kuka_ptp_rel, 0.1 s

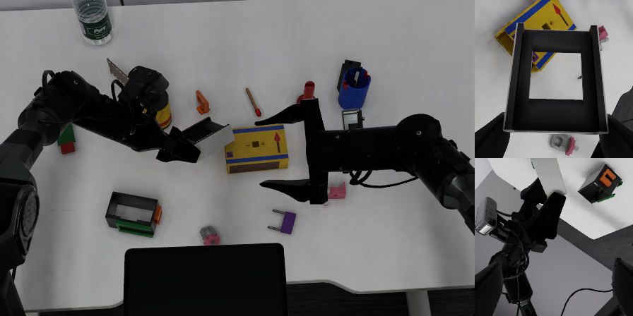R joints 19 80 -50 72 52 40, 264 -51 238, 25 85 -47, -82 -7 -56, 82. L joints -11 109 -70 -52 62 54, 334 82 128, -4 -70 -71, -59 -56 58, 65. Camera -193 17 1144, 45 -2 -89, -5 -100 0

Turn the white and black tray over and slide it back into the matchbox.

R: PTP_REL {A1 0.03, A2 0.13, A3 -0.15, A4 -0.02, A5 0.05, A6 0.12}
R: GRIP(81.4)
L: PTP_REL {A1 -0.06, A2 -0.84, A3 1.13, A4 -1.35, A5 -0.28, A6 -1.94}
L: GRIP(53.7)
